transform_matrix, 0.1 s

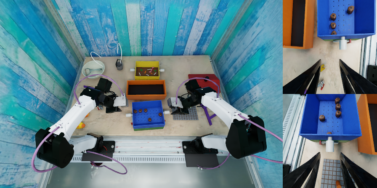R 199 -145 112, -5 63 -77, 100 9 0, 43. L 210 172 132, 12 -43 -90, -99 -8 -10, 44. Camera -108 22 852, 49 3 -87, 1 -100 -2
right matrix: -0.069 0.996 -0.051 0.199 0.772 0.086 0.630 -0.145 0.632 0.004 -0.775 0.112; gripper: 0.043
left matrix: 0.033 -0.992 0.125 0.210 -0.900 -0.083 -0.427 0.172 0.434 -0.098 -0.896 0.132; gripper: 0.044

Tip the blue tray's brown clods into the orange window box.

right matrix: -0.069 0.996 -0.049 0.199 0.772 0.085 0.630 -0.144 0.632 0.006 -0.775 0.112; gripper: 0.044
left matrix: 0.070 -0.996 0.056 0.179 -0.861 -0.089 -0.501 0.156 0.504 -0.013 -0.863 0.135
